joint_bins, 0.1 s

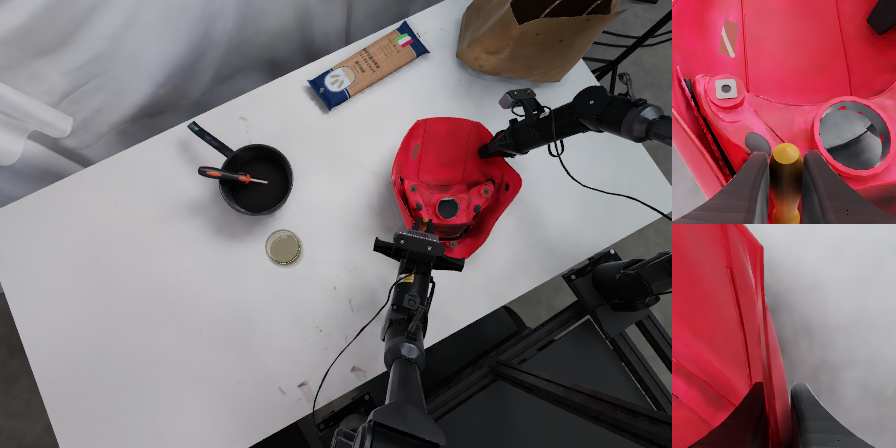R joints -5 105 -54 48 41 -32, 356 -222 71, 25 46 -85, -8 -87 -49, 8. L joints -50 99 -32 0 -33 -8, 280 -6 118, 59 -65 -48, -69 -72 12, 14. Camera 233 214 896, 17 -9 -98, -49 -87 0

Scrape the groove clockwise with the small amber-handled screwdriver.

128 128 128 128 128 128 0 129 129 129 130 124 132 0
